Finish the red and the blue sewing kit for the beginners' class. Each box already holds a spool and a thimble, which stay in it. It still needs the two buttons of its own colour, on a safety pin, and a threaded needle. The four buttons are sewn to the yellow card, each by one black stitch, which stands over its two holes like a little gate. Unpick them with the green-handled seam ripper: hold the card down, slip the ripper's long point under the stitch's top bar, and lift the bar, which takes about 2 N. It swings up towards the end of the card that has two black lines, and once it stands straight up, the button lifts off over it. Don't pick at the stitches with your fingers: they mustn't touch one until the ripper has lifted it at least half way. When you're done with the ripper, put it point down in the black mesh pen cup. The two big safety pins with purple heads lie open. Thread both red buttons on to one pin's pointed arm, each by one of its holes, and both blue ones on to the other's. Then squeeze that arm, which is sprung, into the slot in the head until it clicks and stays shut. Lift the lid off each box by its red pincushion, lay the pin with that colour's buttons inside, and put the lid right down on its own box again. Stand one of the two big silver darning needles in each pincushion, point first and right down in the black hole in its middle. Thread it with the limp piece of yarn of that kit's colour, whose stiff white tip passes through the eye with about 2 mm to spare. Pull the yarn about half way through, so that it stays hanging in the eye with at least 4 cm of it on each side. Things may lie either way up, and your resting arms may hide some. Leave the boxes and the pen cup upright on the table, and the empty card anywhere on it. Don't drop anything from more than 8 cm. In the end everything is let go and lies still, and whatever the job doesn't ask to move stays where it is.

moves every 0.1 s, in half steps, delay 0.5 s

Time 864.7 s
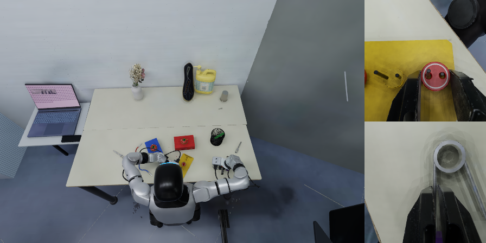C558 R551800353470595505519501598002e562726314 L487801343561570464450500414025e428739343

R478482511522476498499 L522448515498480495490
R479484509522476498499 L527448520498476495490
R478482511524474499499 L531442530500470494490
R482486508519480501499 L526452526502474494490
R482488506520478499499 L526452526500472494490e493486495
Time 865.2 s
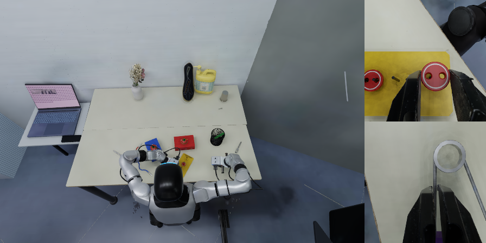C558 R548790354470595513504487599002e562719309 L488791344563570467453500412025e425731343

R482486508524476499499 L530444532500468494490e496484494
R486490503518480499499 L525450528500474494490
R484490502519478501499 L527448528502474494490
R484490502522474500499 L529440534502468494490
R487494499517480501499 L524450527502474496490
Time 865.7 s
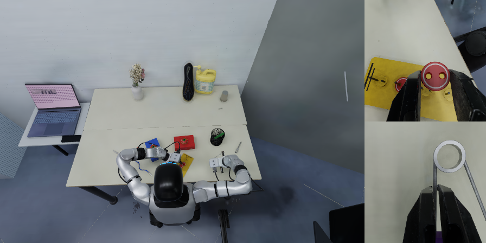C558 R544786356468592524486471595002e562717307 L493780349570568480470502405025e424724342

R489496500518480499499 L524450527500472494490
R488494504522478498499 L529442534500468494490
R489496500518480499499 L525450528500476494490
R489496500518478499499 L514474514500488496490
R487494501522476500499 L504490510502494496490
